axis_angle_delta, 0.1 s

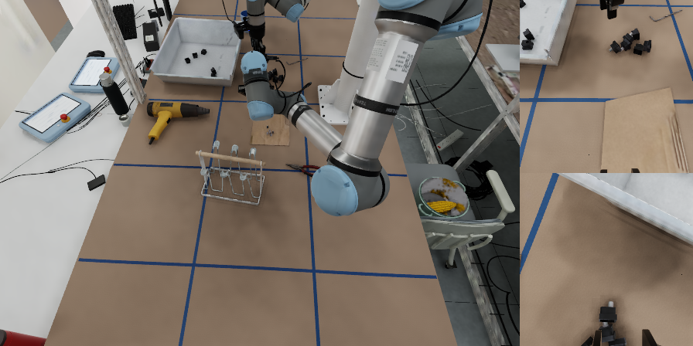R 425 -180 126, -5 3 -100, 39 -92 -5, 41. L 419 178 200, 0 -53 -84, -100 0 0, 24. Camera 377 1111 1000, 2 -57 -82, -100 -3 0

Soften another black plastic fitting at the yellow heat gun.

right position: -2.7 0.4 -3.6; rotation: 0.27 0.54 -0.80 4.4; gripper: 4.0
left position: 1.0 0.9 2.3; rotation: -1.00 -0.02 -0.05 8.2; gripper: 2.3
